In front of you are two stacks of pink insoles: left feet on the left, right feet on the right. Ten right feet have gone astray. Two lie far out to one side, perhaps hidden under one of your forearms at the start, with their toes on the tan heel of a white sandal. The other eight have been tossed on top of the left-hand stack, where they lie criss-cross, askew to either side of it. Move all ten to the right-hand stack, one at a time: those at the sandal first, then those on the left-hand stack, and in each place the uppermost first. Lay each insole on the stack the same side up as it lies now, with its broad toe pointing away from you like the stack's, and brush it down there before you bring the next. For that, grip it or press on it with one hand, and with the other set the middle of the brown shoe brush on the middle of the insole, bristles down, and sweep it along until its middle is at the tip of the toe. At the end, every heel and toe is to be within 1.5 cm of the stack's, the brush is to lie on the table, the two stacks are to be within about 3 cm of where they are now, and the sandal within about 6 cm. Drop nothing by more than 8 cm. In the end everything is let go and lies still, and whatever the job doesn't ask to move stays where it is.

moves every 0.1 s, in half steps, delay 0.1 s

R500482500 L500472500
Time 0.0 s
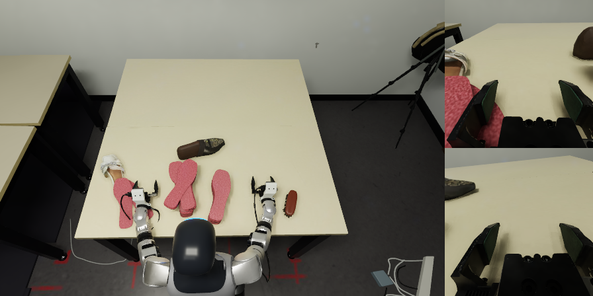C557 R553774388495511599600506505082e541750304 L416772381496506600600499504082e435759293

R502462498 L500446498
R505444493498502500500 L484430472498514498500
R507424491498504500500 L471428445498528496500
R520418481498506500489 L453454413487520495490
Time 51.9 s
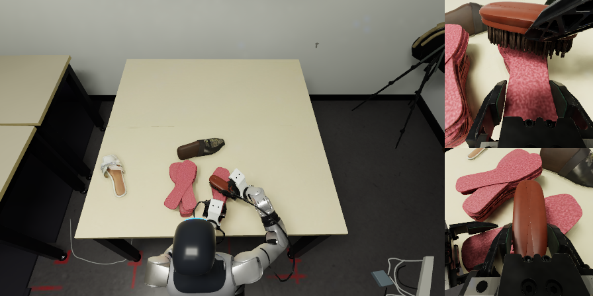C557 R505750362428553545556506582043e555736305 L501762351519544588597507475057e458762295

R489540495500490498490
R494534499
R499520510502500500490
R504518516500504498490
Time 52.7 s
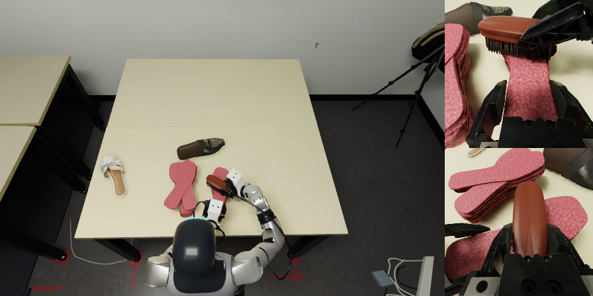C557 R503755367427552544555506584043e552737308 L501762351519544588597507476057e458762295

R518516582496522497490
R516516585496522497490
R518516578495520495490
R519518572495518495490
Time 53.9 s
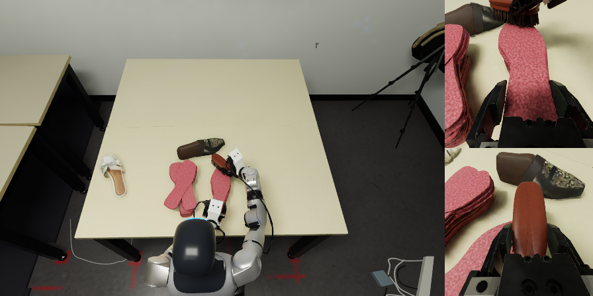C557 R506756392437552557570507571043e536728322 L501762351519543588597507476057e458762295

R504510498497500494490
R504508500
R504508498
R504508500
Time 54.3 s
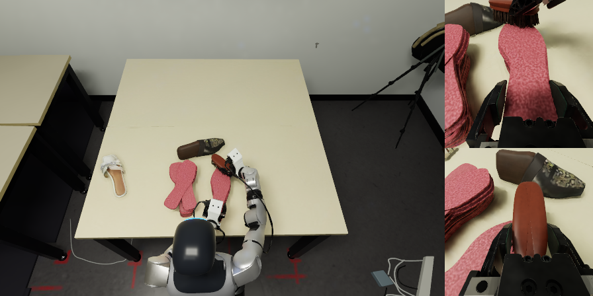C557 R506756392438553557570506571043e536727322 L501762351519544588597507476057e458762295

R504506500
R504506500
R504504500
R504504500
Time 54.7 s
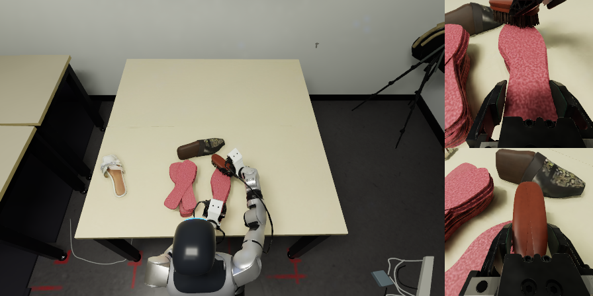C557 R506756392438554557570506571043e536727322 L501762351519544588597507475057e458762295

R502502500
R502502500
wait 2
R502478498
R502452496
R526440479 L500498500500500500514
R540430463506496501490 L500498500
R556434447512492503490 L500488504498502502500
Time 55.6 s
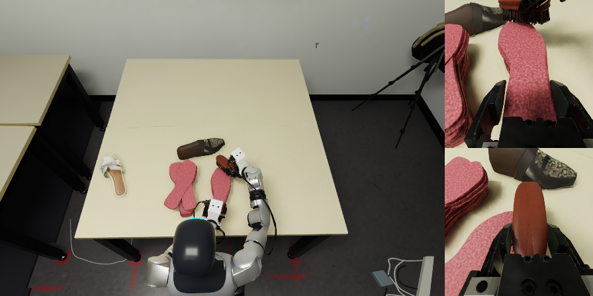C557 R513755390444560557574506567043e541727320 L501762351519543588597507475063e458762296

R553442437515486504490 L501478506500504502492
R561448438515486504490 L482470516506510499490
R557450441517484504490 L461468525510514497494
R541450457517486506490 L432474524511516493511e422496505
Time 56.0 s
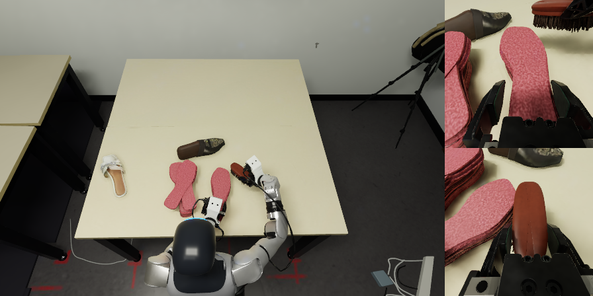C557 R530753378446563556574504567043e555728310 L499758353522542588596508473061e456761297

R526454469517488506490 L418482518507518491512e402494490
R501452490517488508490 L403486514505516491507
R492456501515492506490 L401486514505516491500
R483460506515492508490 L401486514505514491500
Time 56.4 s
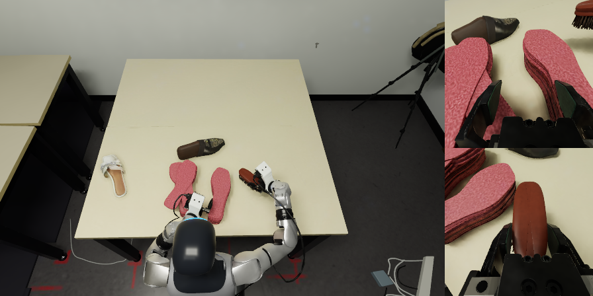C557 R537752372446563555572502569043e561727303 L484757356531539587593507463071e439759295

R485462506513492506490 L401486516505512491500
R485462508513494506490 L399486518503508492500
R487464508513494506490 L392488521501502494500
R491472505511496505490 L404488520
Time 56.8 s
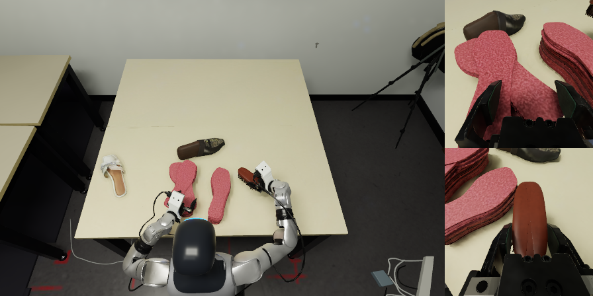C557 R536750372444561556571501570043e561727304 L467758357540539583589503455071e423752287

R492480503508496503490 L420488518502498498500
R496490502 L449488514
R498494500 L467490512504496502500
L481492506504496502500
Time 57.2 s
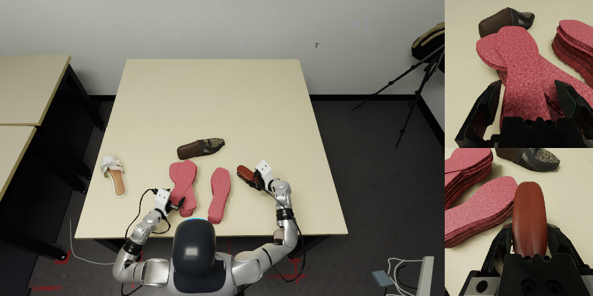C557 R535747373442557557570500571043e561727303 L457758359542539582589501454071e417748282

L483494506502494504500
L485494506502494504500
L484494504502496504500
L488494503
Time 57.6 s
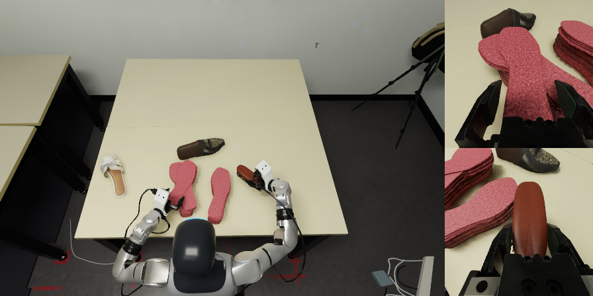C557 R535746373441557558570500572043e561727304 L456757359541538583589501455071e417748282

L492496503
L496500502
hold
hold
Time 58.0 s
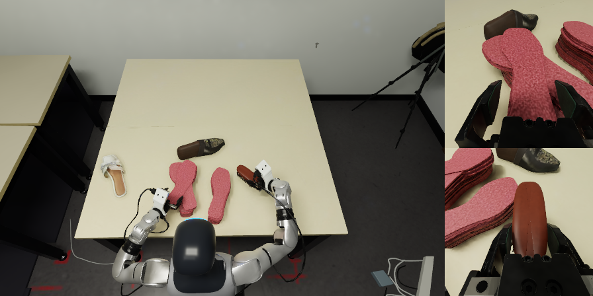C557 R535746373441557557570500572043e561727303 L455757360540538583590502456071e417747282

hold
hold
L504510500498498500500
L506518499
L508522497
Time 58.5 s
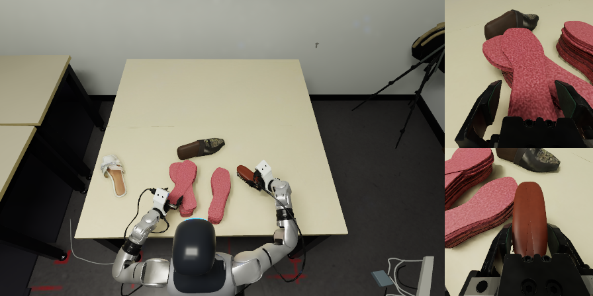C557 R535747373442557557570500572043e561727303 L455757360540538584590502456071e417748282

L508522497498498500500
L506516499
L506516499
L504518500
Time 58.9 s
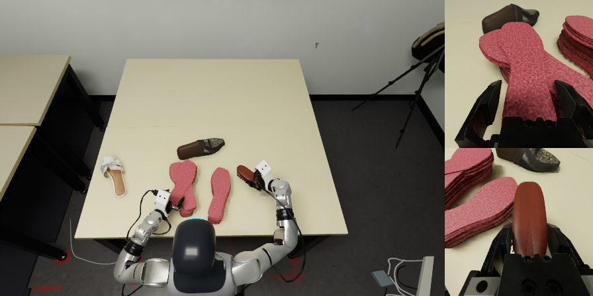C557 R535747373442557557570500572043e561727303 L456761359539539584590503457071e418749282

L504520500
L502514500498500498472
L502510498498500500472
L502510496496500500483
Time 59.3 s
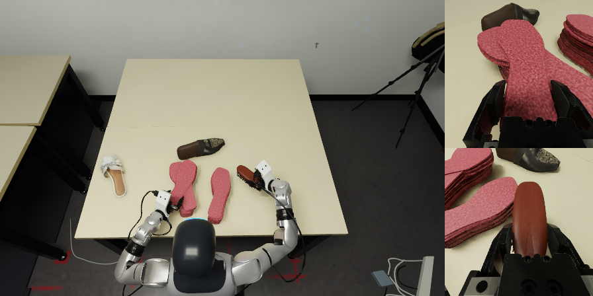C557 R535747373442557557570500572043e561727303 L456762360539538584590502457059e419750281

L502508496496500500487
L502510496496500500487
L502510496496500500487
L502508496
L502508496
L502508498
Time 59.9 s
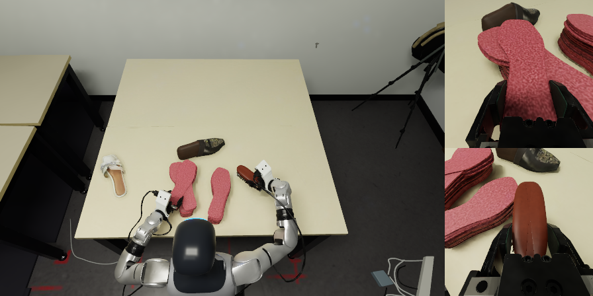C557 R535747373442557557570500572043e561727303 L456762360538538584591502458057e419750281

L502506498
L502506498
L502504498
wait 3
L506480499
L510458499
L543456491
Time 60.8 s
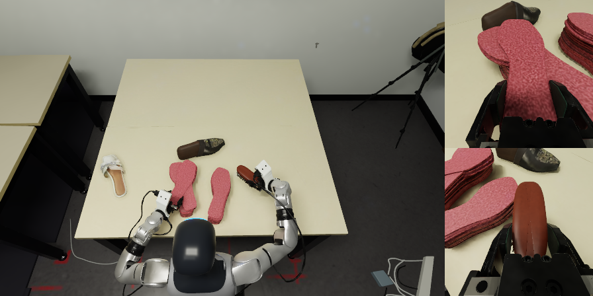C557 R535747373442557557570500572043e561727303 L456762359537540583591503458057e419750282

L573460485502500498490
R488498497498498500490 L595466484504498498490
R475494495498496502490 L598476480502498500490
R457492491498494502490 L596482478502494502490
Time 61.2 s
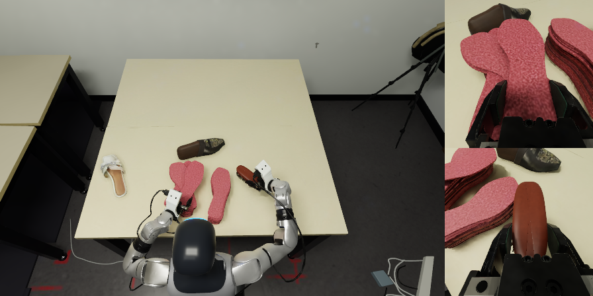C557 R534746372441558557570500572043e561727304 L468758357537543582591502459057e425753289

R444490489500492504490 L596486478502494502490
R431490482501490506490 L596488478504490502490
R425490479501488506490 L592492481504486502490
R422500475499488506490 L589494483502484502490
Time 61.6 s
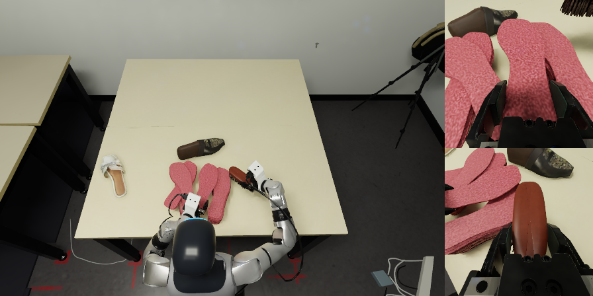C557 R525745370437556554566502575043e560729304 L485758353532545584593503463057e441759296

R424506473499490506490 L581492486504480503490
R435508476501490506490 L563500488504484503490
R445512477498492504490 L549506490506486499490
R460510483500494502490 L526508497506490497490
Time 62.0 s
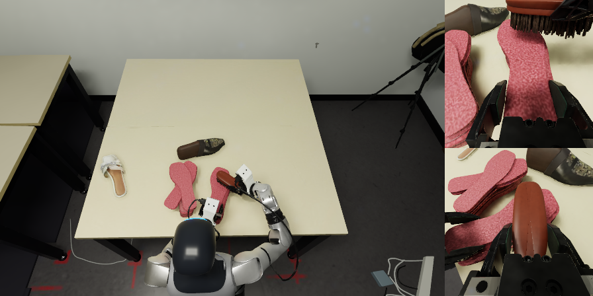C557 R512746366432554549561505579043e557732305 L499759349524546586595507470057e456761297

R468508486 L516506500505494493490
R481506492 L508500501503498494490e505506487
R490504497 L504496502503498494490e505504489
R496502500 L504494502
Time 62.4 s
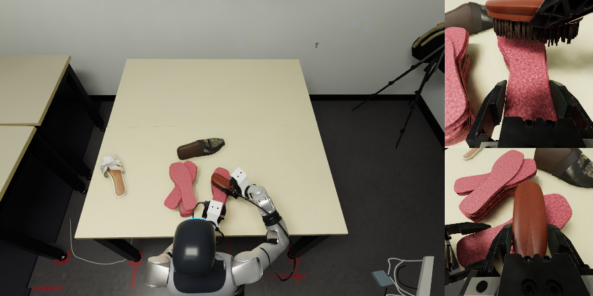C557 R508747364431554548560505580043e556735305 L501761349520545587596507474057e457762295

L504492502
L504492502
L504492502
L504494502
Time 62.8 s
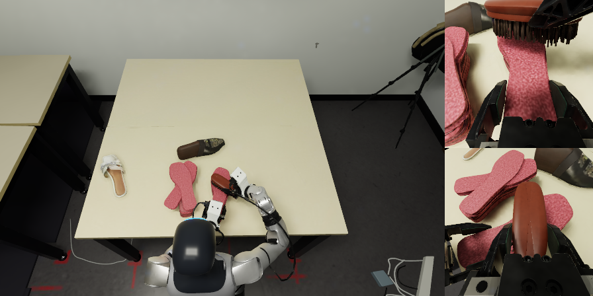C557 R508748364431554548560505580043e556735305 L501762349520544587596507474057e458762295

L502494502
L502494500
L502496500
L502496500
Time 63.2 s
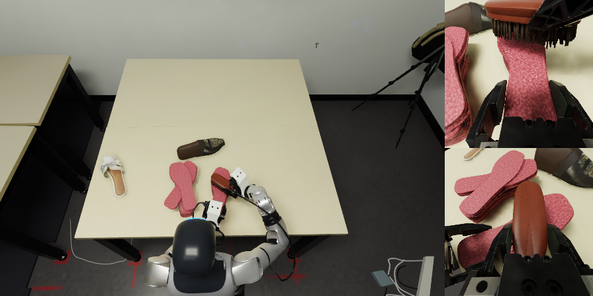C557 R507748364431554548559505580043e556735306 L501761349521544587596506474057e458762295

hold
hold
hold
R487510492498496502490
R476520485498492502490
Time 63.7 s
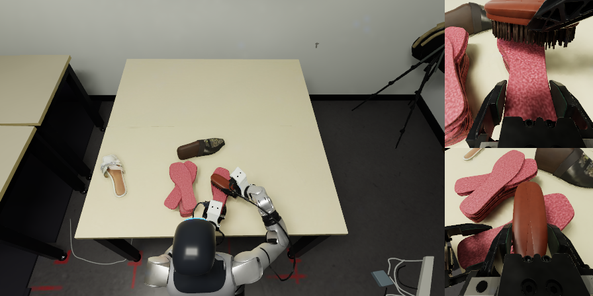C557 R507748363430554548559506580043e556735305 L501761349521544587596506474057e458762295

R474530485500492500490
R483534490
R491532495
R496528497
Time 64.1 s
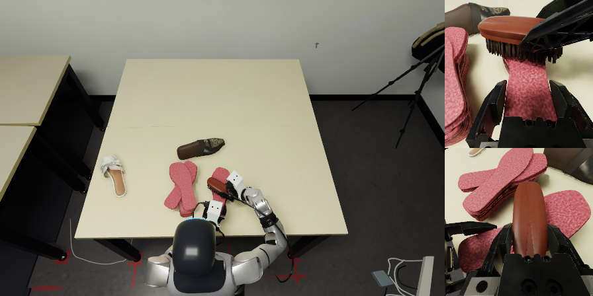C557 R503753362428553545556507582043e555738305 L501761349521544587596506474057e458762295

R498522504
R503518512496502498490
R507516527494506497490
R511516541494510497490
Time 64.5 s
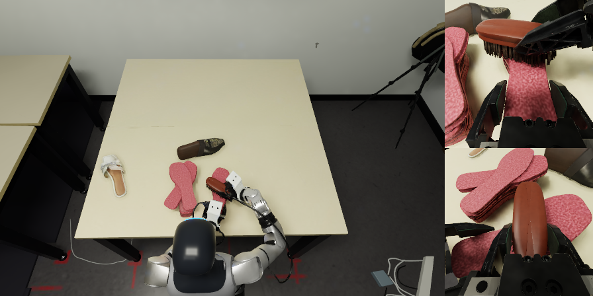C557 R502754363427551545556505583043e553739305 L501761349521544588596506474057e458762295

R513518561494514497490
R515518573494516497490
R516516581496518497490
R518516582495518495490
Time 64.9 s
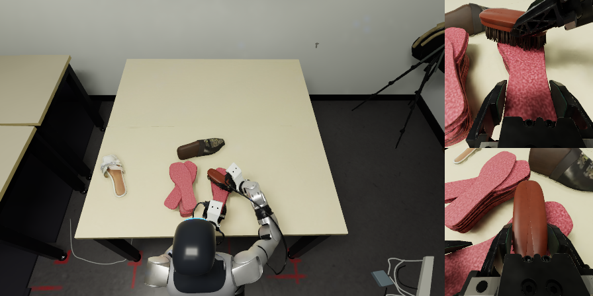C557 R503754374431552550562506579043e549736311 L501761349521543588596506474056e458762295

R515516577496516497490
R519516570495516495490
R515516555496512497490
R513516543496510497490
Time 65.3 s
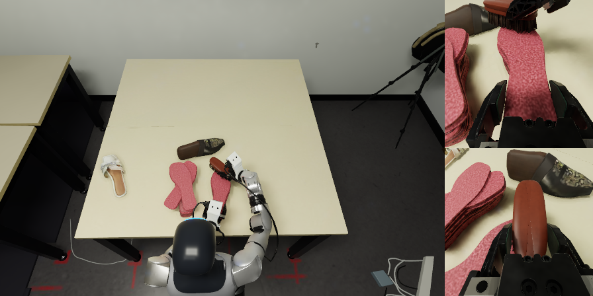C557 R504754388436552556568507573043e541731319 L501761349521543588596506474056e458762295

R511516523496506497490
R509514507497502494490
R506512497
R504512498497500494490
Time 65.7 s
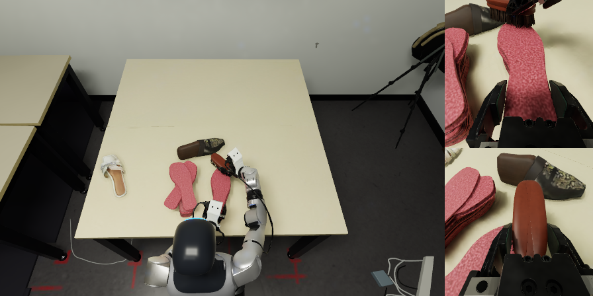C557 R505755392437552557570508571043e536727322 L501761349521543588596506474056e458762295

R504512498
R506512497
R504510498
R504508498
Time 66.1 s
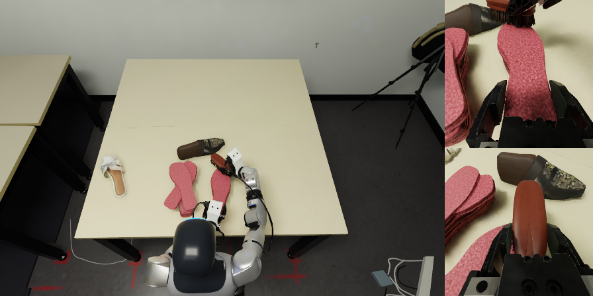C557 R505755392437553557570507571043e536727322 L501761349521543588596506474056e458762295

R504508498
R504506498
R504504498
R502504498
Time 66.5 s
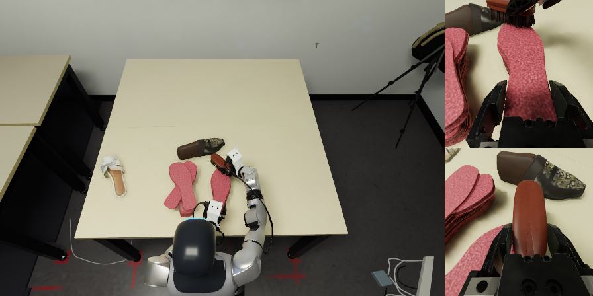C557 R505755392438553557570506571043e536727322 L501761349521543588596506474056e458762295

R502504500
R502504500
R502504500
hold
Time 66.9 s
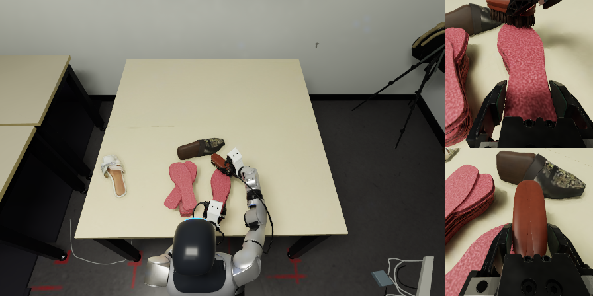C557 R506755392438553557570507571043e536727322 L501761349521543588596506474056e458762295

hold
R500478498
R500454496
R524440479 L498500500500500500514
R542426465506496501490 L498498500
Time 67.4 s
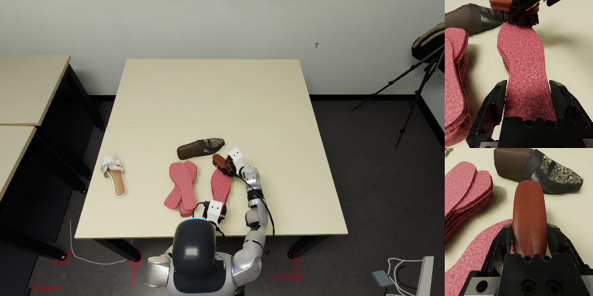C557 R508755391441558556572507569043e539727321 L501761349521543588596506474057e458762295

R558434449510490503490 L498488504502504500500
R559442438513486505490 L499476508504506500492
R571454439514488502490 L482468520508502497491e499496510
R567452441517488504490 L463466531510496497494e489496509
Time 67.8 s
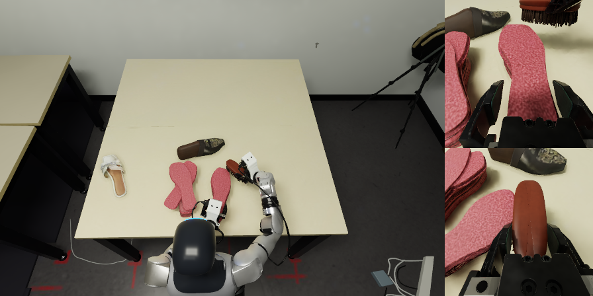C557 R525752381445563555574505568043e552727313 L500759350522542588596506473063e457762296

R547448458519488504490 L432476535511486495511
R529450470517488506490 L408486535511478495512
R507452491517490508490 L403492530509470493507
R494458501515492508490 L410490525509466491500
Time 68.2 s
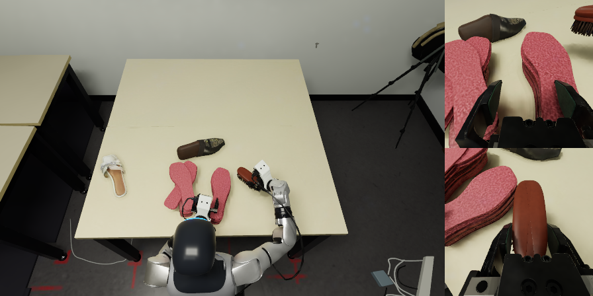C557 R536751372445563555572502570043e560727305 L489756355516538591598505481071e452762295

R487460506515494506490 L422494520507464493500
R487464506513494506490 L427498515505462495500
R489464507513496506490 L435500512504462498500
R491466507513496506490 L438502508504460498500
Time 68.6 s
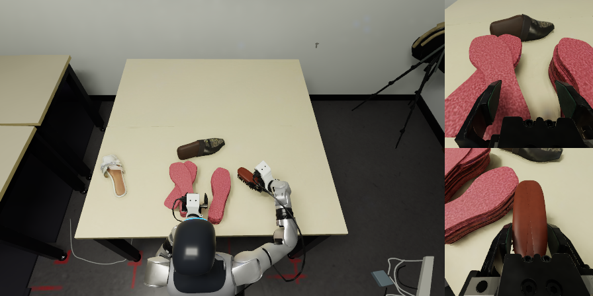C557 R536750372444562555571502571043e561727304 L476756358499535594600501501071e449763292

R493472507511496505490 L450504506502466498500
R493480505506496503490 L458504505502472498500
R496490502 L474502503500484500500
L484500502500492500500
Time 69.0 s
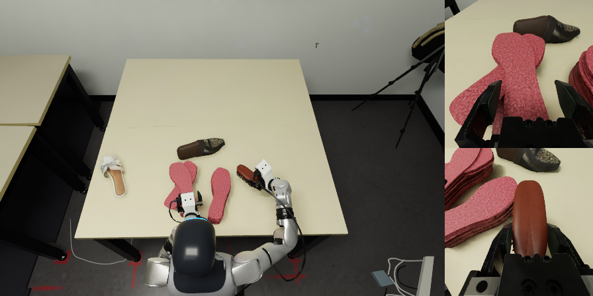C557 R535746373441558557570500572043e561726304 L469757359483534592598500518071e450763291

L494500501
hold
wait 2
L498512500498496502500
L498520500496494500500
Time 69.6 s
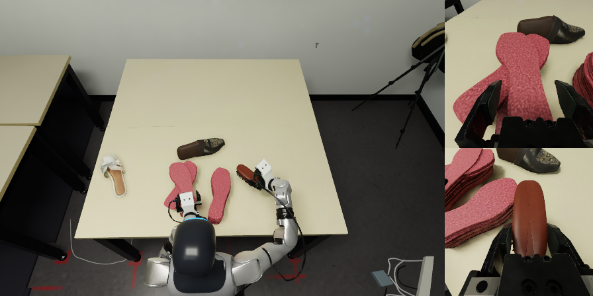C557 R535746373441557557569500572043e561726304 L467757359481534592598499521071e450764291

L500524500494494501500
L500520500496494500500
L500512500
L500512500
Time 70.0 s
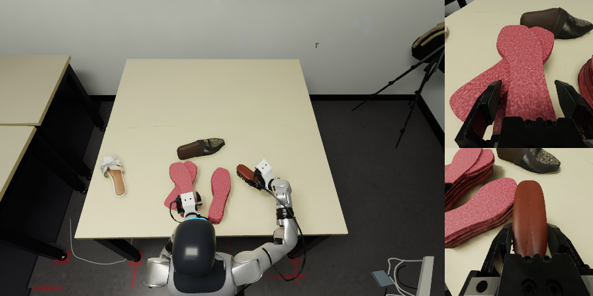C557 R535746373441557557569500572043e561726304 L467761359477537590597501524071e451764290

L502512500e508504487
L502516500e508504485
L500512500
L498506502500500500472
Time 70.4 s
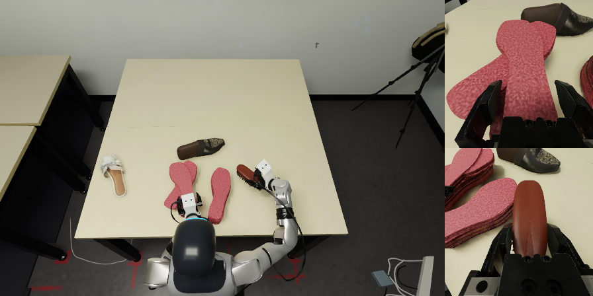C557 R535746373441557557569500572043e561726304 L467763359476537590597500525071e452765288

L500504500498500500472
L502504500498502500483
L504504500498502500487
L504504500498502500487
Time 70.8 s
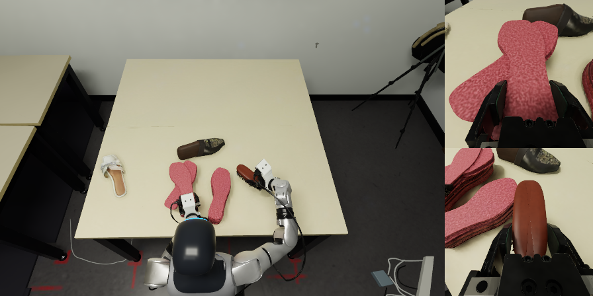C557 R535746373441557557569500572043e561726304 L467763359476537590597500526057e452764288

L502504500498502500487
L502504500
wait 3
L502478500500506500490
L504452500500512500490
L514448496500522502490
L519456492502526502490
L527474487500530502490
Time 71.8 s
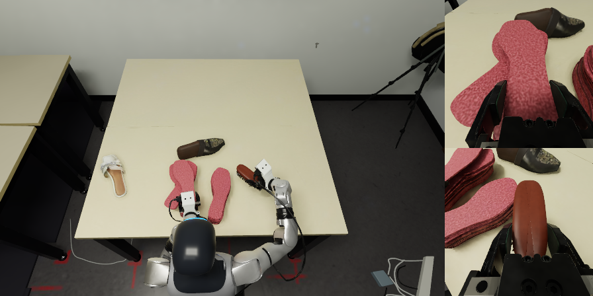C557 R535746373441557557569500572043e561726304 L469758359485538591599502516057e452764291

L531480486500532502490
L533482488500532502490
L535484488502532502490
L535486488502532502490
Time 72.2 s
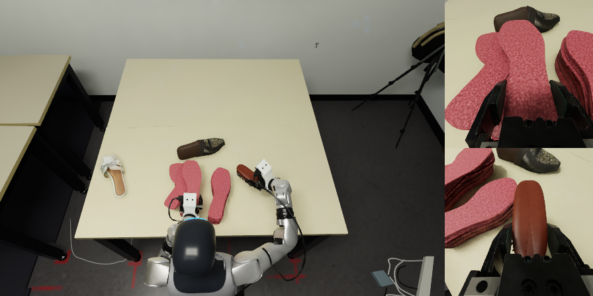C557 R535746373441557557569500572043e561726304 L475757356502541591600504496057e451763292

L535486486502534502490
R485496496 L535484488500534502490
R469492494500496502490 L535484488500532502490e465484526
R442488485500492504490 L548488484500530502490e475482529
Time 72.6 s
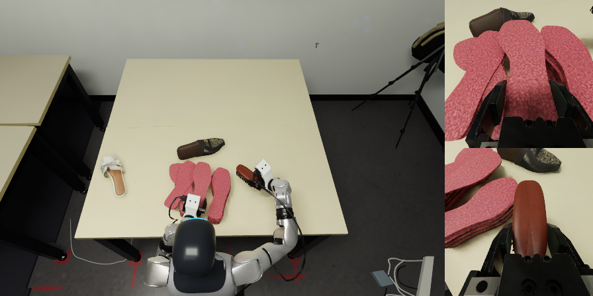C557 R534746373441558556569501572043e561726304 L481756354521542588597506474057e449762294

R427486483501490506490 L562494480498526502490
R412488474499486508490 L582498482498508498490
R408496471499486508490 L585502490498488500490
R414502470501488508490 L564512494502478502490
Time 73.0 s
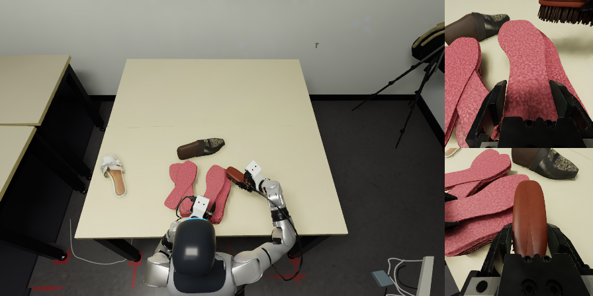C557 R522745369436556552565503576043e559729305 L493756350532544584592505462057e450761297

R424506469501490506490 L540518499504476503490
R445510475498492504490 L514518502506484503490
R457506481500494504490 L506514503506490499490
R477504491 L497508504504494500490
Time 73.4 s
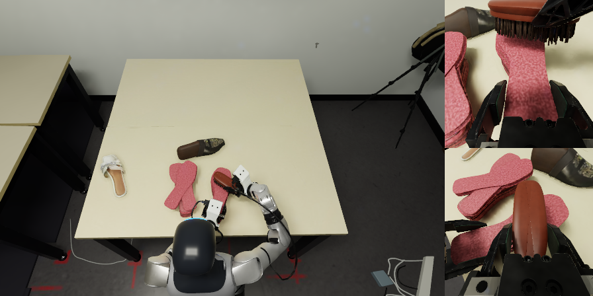C557 R510746365431554548560505580043e557733306 L501759349524544586595507470057e458761296

R485500494 L497502504502494500490
R494496499 L497498504
R494498499 L497496504
R494498499 L497496504
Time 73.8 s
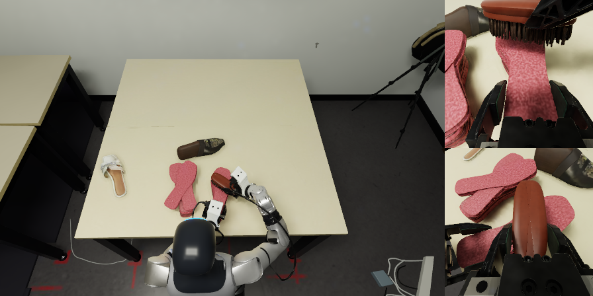C557 R508747364431554548559505580043e556734306 L501761349523544587595508471057e457762296

R494498499 L496496502
L496496502
L496496502
L498496502
